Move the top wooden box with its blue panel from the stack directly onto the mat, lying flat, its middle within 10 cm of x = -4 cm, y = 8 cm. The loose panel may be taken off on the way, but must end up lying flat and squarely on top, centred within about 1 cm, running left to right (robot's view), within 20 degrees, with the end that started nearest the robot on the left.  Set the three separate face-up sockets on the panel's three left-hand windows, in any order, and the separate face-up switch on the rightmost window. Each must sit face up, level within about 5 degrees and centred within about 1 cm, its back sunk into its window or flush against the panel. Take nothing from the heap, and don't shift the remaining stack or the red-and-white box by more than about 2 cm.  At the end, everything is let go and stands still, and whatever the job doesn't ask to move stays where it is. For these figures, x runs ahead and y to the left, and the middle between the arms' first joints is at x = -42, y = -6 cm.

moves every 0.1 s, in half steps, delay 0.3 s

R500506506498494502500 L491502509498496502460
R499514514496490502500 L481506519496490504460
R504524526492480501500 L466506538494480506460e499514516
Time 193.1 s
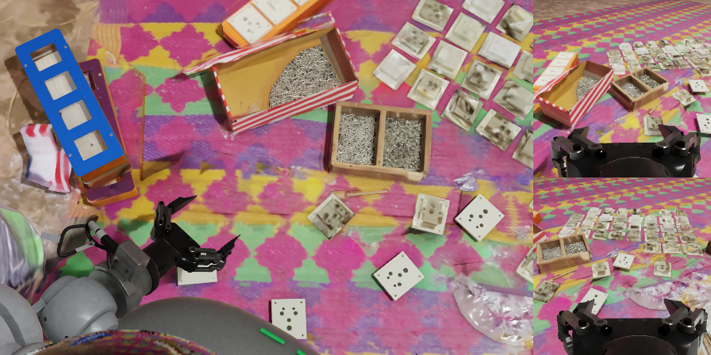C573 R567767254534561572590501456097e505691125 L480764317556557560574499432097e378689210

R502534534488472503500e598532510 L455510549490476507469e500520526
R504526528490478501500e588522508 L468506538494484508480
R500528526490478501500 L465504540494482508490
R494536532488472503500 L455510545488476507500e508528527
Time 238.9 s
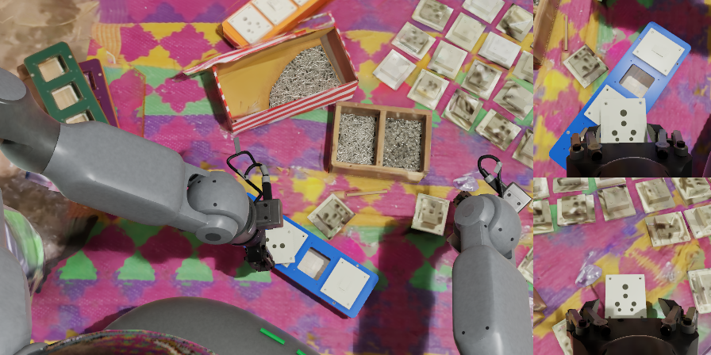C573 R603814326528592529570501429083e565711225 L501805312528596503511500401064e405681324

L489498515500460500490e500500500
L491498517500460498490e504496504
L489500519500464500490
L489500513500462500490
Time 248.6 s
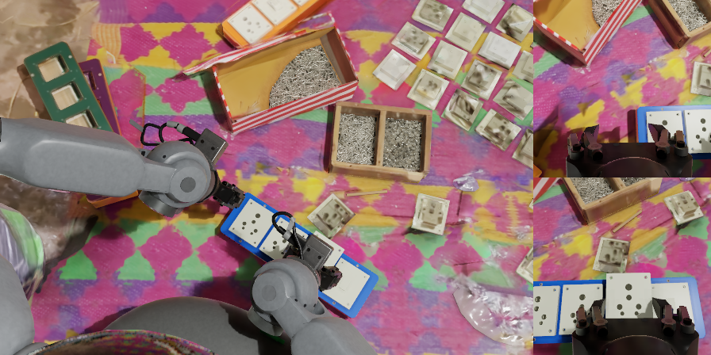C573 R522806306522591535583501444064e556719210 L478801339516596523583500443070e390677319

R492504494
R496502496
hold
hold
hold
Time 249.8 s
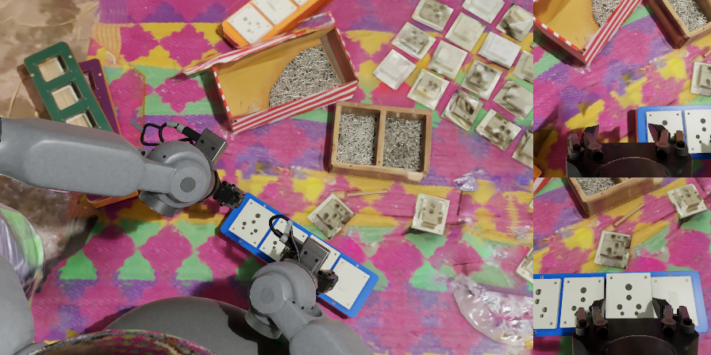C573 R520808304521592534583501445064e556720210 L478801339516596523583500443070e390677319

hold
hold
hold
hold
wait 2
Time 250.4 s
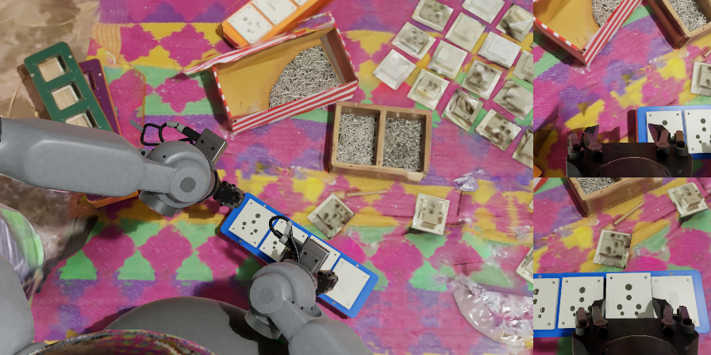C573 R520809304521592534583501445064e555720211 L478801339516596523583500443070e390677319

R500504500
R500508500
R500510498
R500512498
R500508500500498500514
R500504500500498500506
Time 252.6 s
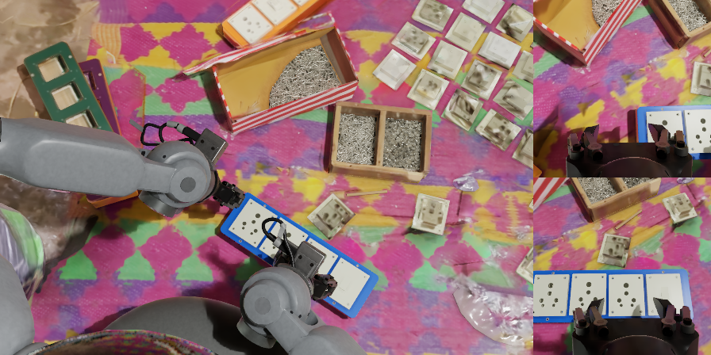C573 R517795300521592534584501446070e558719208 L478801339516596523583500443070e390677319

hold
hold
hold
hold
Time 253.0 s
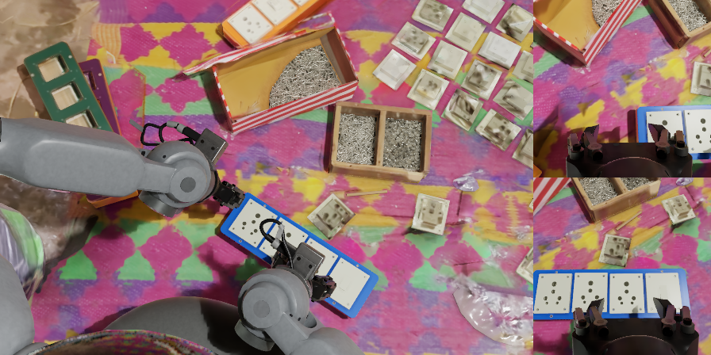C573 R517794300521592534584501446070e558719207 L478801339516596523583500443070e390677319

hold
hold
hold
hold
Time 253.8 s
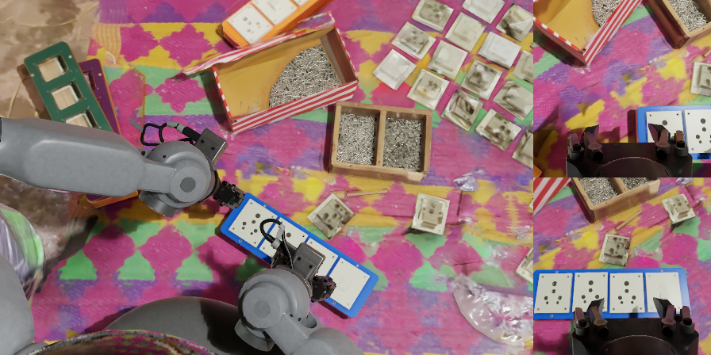C573 R517794300521592534584501445070e558719207 L478801339516596523583500443070e390677319

hold
hold
hold
hold
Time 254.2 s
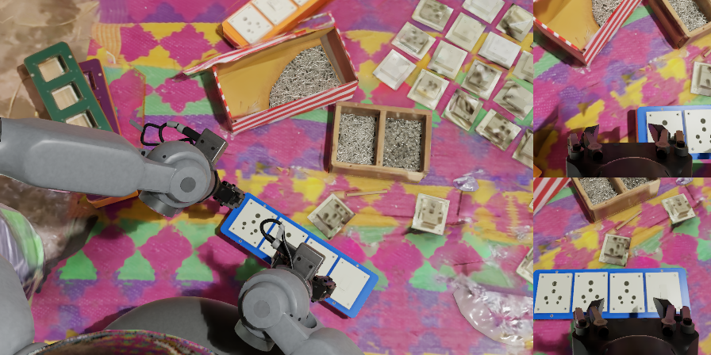C573 R517794300521592534584501445070e558719207 L478801339516596523583500443070e390677319

done
